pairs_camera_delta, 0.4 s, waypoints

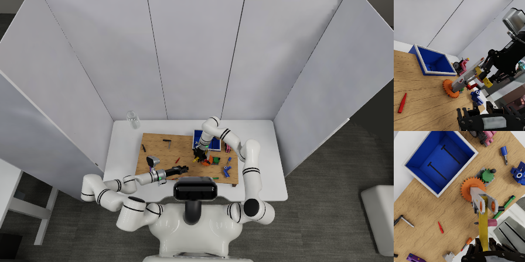R 6 160 1343, -20 60 78, 66 67 -34, 21. L -68 214 1340, 84 -16 52, 54 8 -84, 22. Camera 1510, 2 -48 -87

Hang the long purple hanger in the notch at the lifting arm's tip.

R: position x=+7 y=-22 z=-29 rotation rx=+0.0 ry=-0.1 rz=+0.0 grip=-1 | L: position x=-65 y=+0 z=+28 rotation rx=-11.5 ry=-17.3 rz=+1.6 grip=-1
